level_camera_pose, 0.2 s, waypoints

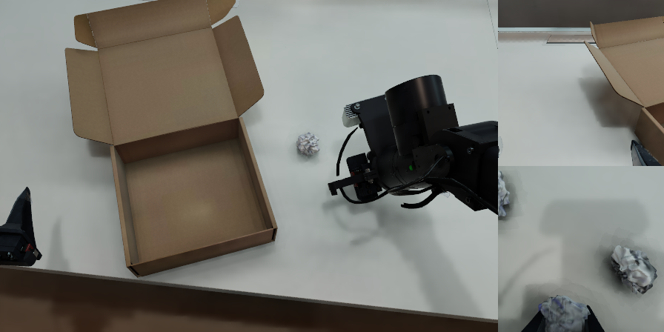R 179 567 279, -12 92 37, 95 0 31, 26. L -312 461 197, 5 20 98, 100 1 -5, 88. Camera 600, 0 89 46, 100 0 0
R545642320488592537595500531026 L422615299505520598600501495088

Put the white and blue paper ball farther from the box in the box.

R533632316489593535596500529000
